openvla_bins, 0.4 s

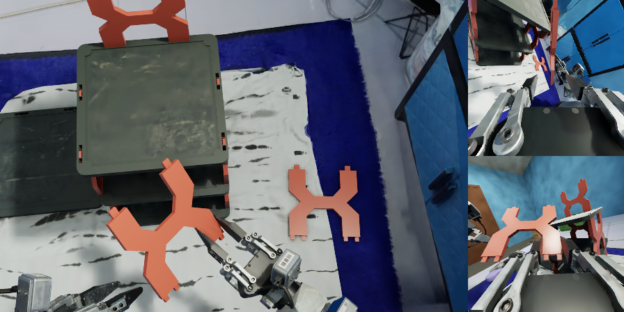R -36 111 901, -75 -65 10, 60 -61 52, 36. L -152 186 813, 70 -32 65, 67 -2 -74, 57. Camera 1188, 0 -37 -93

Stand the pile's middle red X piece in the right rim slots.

119 127 130 124 123 127 0 128 128 128 128 128 128 145
